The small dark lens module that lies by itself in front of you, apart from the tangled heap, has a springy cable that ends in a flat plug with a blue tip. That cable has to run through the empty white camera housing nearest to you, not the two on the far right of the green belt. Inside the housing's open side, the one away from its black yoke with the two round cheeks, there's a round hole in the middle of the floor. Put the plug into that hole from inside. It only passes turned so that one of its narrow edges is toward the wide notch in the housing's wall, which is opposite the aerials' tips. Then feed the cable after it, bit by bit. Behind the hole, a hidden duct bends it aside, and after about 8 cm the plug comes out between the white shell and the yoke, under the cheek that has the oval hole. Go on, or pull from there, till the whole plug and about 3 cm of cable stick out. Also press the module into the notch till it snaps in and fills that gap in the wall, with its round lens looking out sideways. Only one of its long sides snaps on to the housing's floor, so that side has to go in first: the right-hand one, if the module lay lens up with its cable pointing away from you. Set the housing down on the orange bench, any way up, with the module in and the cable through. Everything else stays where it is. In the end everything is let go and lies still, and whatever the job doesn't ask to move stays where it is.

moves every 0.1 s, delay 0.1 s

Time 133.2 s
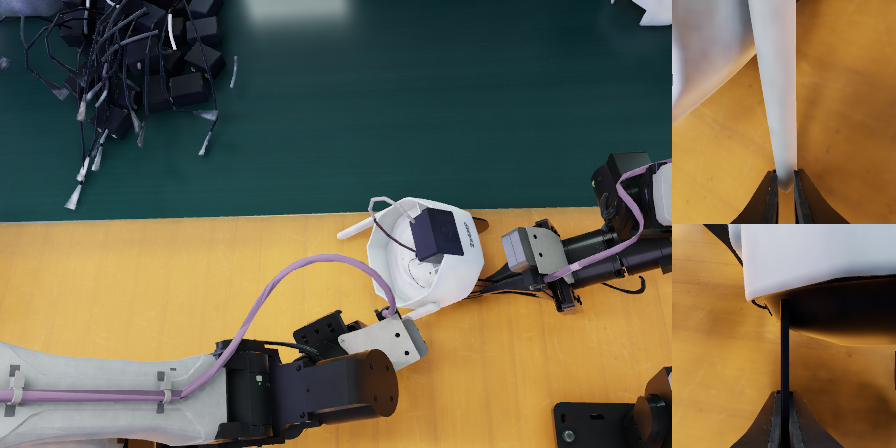C566 R530667298411544487487503599003 L496664282541576550545531416007

L503500498
L503500498
L503500498
L503500498
L503500498499501499516
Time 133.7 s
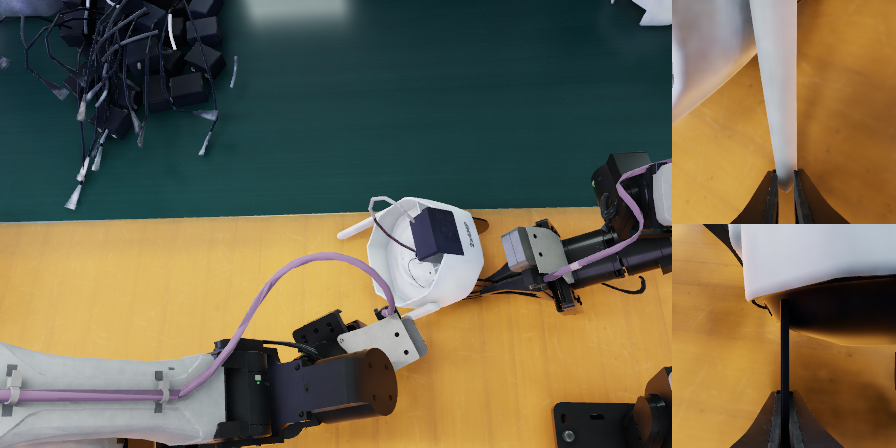C566 R530667298411544487487503599003 L496664281541576550545530416007

L503500498499501499516
L501501497498501500510
R500500502 L497508492497503503500
R500500503 L496509492496503504500
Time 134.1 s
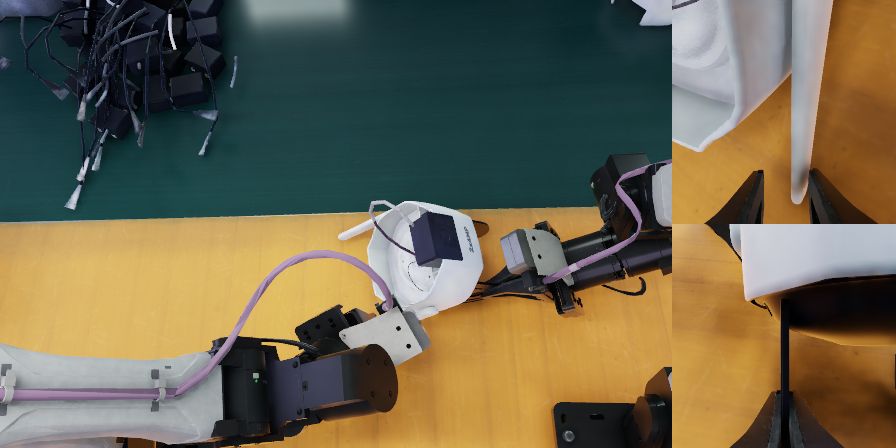C566 R530667297412545486486505599003 L498662283544573552548530417022

R500500502 L496508492497503504500
R500500502 L490497486497503504500
R500500502 L483485479497502504500
R500500503 L478481483493499503500
R500500505 L472485492489494504500
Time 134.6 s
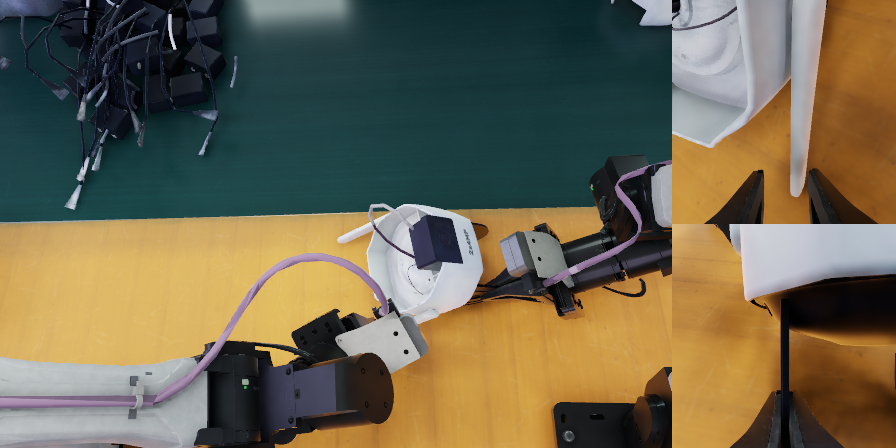C566 R530667296412545485485505599003 L498655279549571551548526416022

R500500506 L466499504483489507500
R500500506 L465508507478488509500
R500500506 L467510507475488507500
R500500505 L471508503473489505500
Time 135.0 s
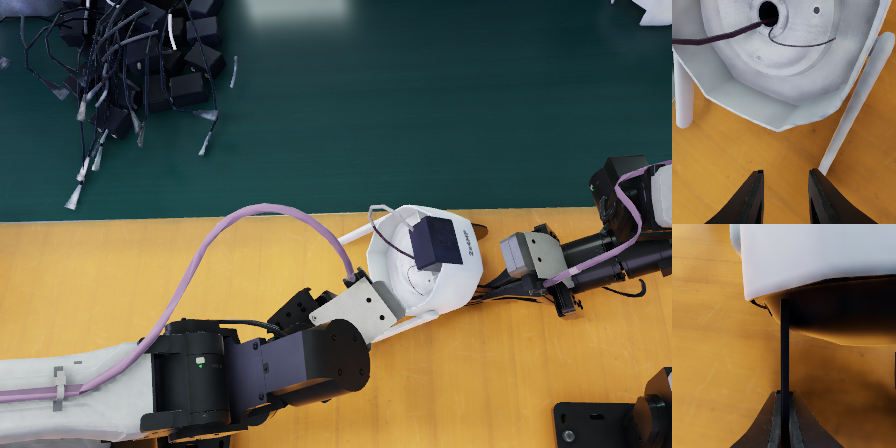C566 R530667296412545485485505599003 L492650287542576549563514424022

R500500505 L474506500472490503500
R500500505 L476505498471490501500
R500500505 L478505497471491500500
R500500505 L478504495470491499500
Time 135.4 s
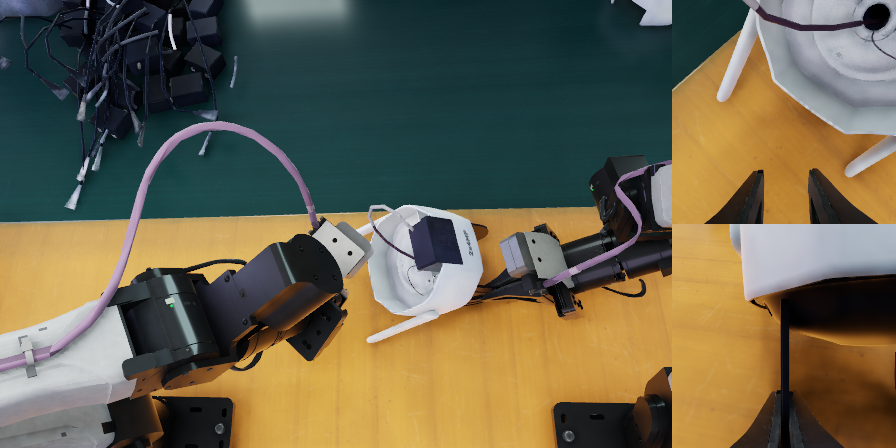C566 R530667296412545485485505599003 L485647296538583540577496436022

R500500505 L482502493470491499500
R500500504 L485502492470491498500
R500500504 L489503490469491498500
R500500503 L492503489468490497500
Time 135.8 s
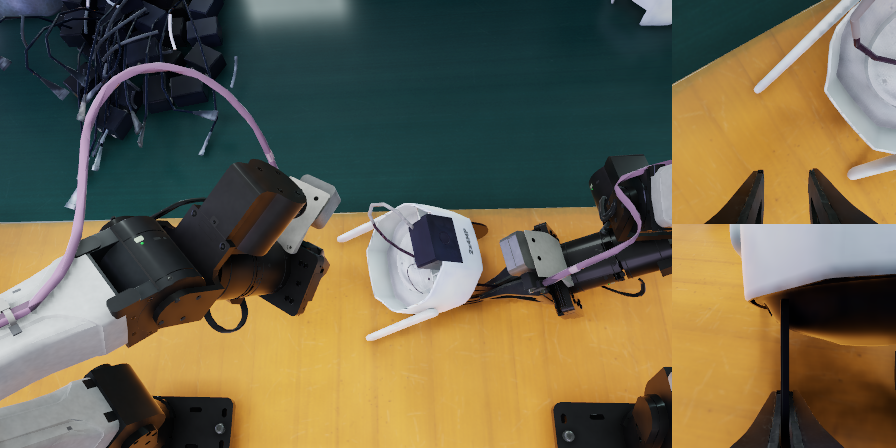C566 R530667297412545485486505599003 L480644303537588530586480453022

R501500503 L497501487468490497500
R501500502 L500500487468489496500
R500500502 L504498486468489495500
L506498485468487495500
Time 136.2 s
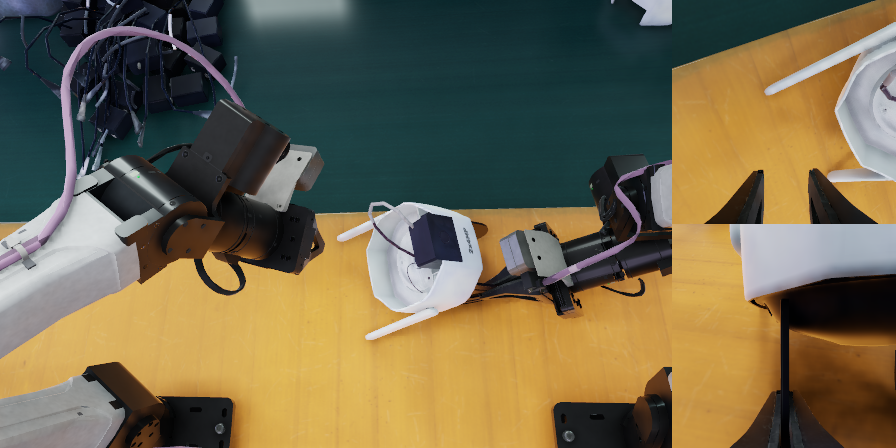C566 R529667297412544485486505599003 L480641309539590518590467472022

L508496484467487494500
R501500502 L510496484467486494500
L510495485467485494500
L511494485467485494500
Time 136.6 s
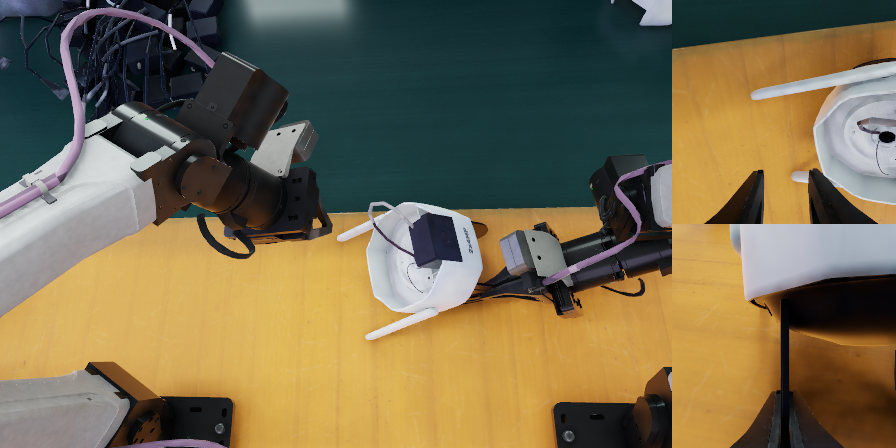C566 R529667297412544485486505599003 L483639314544590506590456495022

L511493485466485494500
L511493486466485494500
L511493485466484494500
L511492485465484494500
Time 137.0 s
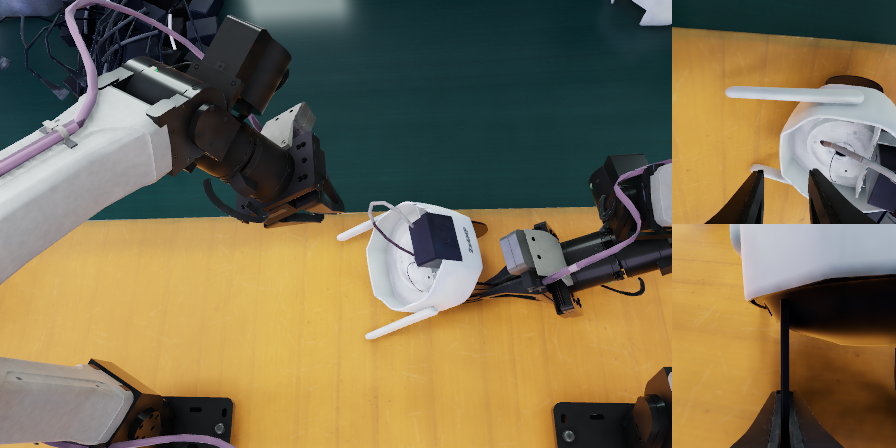C566 R529667297412544485486504599003 L486636319550586497585451520022

L508494482471489495500
L505497480477494497500
L501500476482499498500
L500501477485500499500
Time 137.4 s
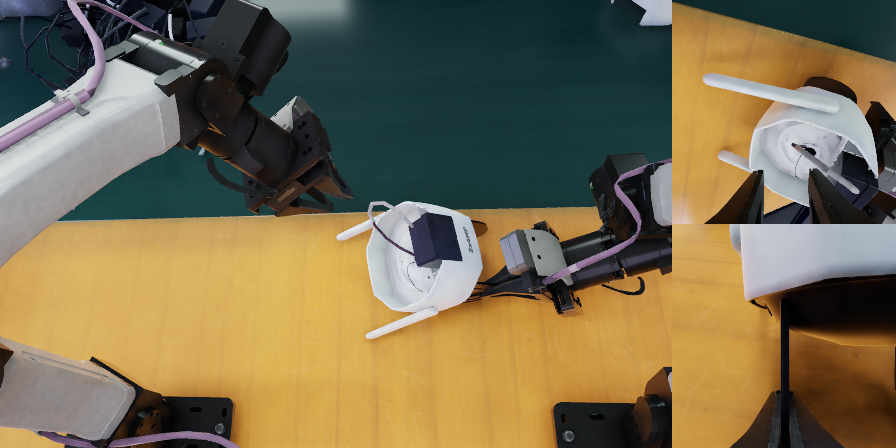C566 R529667297412544485486504599003 L487635320554584492580451535022

L500502479487501499500
L500502480487501499500
L500502482489502499500
L499502485491502500500
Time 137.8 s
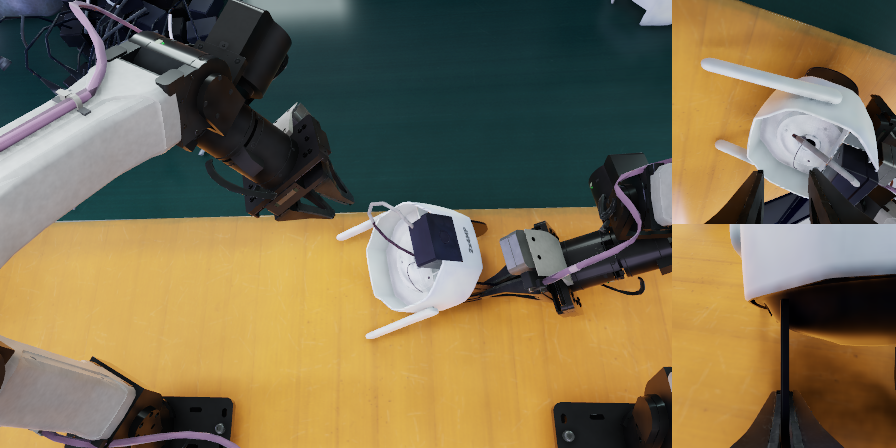C566 R529667297412544485485503599003 L488635318555582486579453538022

L499501490494501500500
L499500494
L499500497
hold
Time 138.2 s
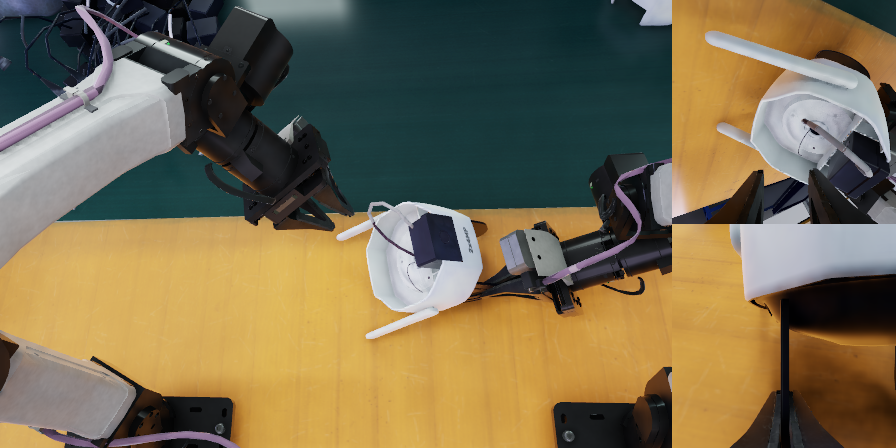C566 R529667297412544485485503599003 L487635315556581481579455541022

hold
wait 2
L503503500508500500500
L506506498515500500500
L508507498522498500500
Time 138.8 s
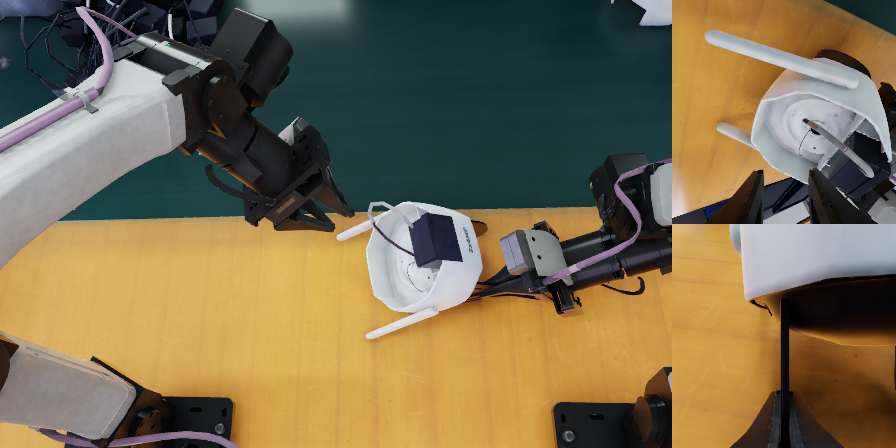C566 R529667297412545485485503599003 L488637314555582483580454539022

L510504501526497499500
L512502508528495499500
L512503512528494499500
L513505515526494499500
